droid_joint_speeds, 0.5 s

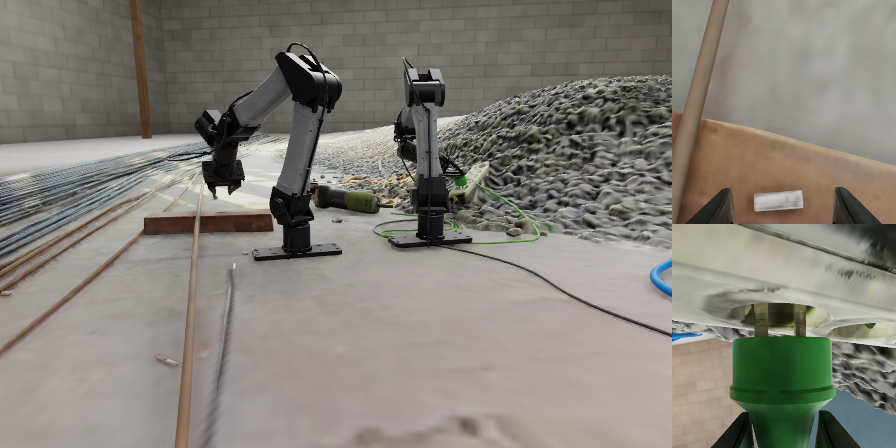R joints -15 114 81 -62 66 -75, 303 -401 136, -26 -88 -41, 93 -35 15, 26. L joints 39 71 40 -20 21 24, 289 322 112, 69 9 -72, 14 -99 0, 40. Camera -1052 344 304, 95 -24 -21, -25 -97 -1

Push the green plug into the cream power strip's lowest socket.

[0.00, 0.05, -0.03, 0.08, 0.00, -0.01, 0.77, 0.00, 0.00, 0.00, 0.00, 0.00, 0.00, 0.59]
